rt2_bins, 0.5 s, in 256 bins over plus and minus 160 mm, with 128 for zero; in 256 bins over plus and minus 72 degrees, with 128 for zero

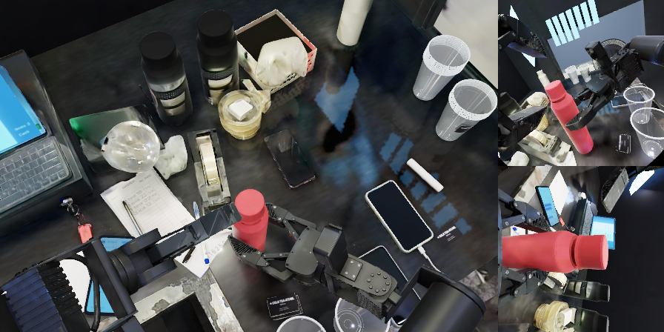R 459 -13 167, 72 64 -27, 67 -75 0, 60. L 423 28 312, 33 -83 -45, 14 51 -85, 89. Camera 222 50 889, 42 -13 -90, -29 -96 0

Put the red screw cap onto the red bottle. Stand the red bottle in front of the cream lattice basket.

0 128 128 128 128 128 128 148 134 120 130 159 181 169 42
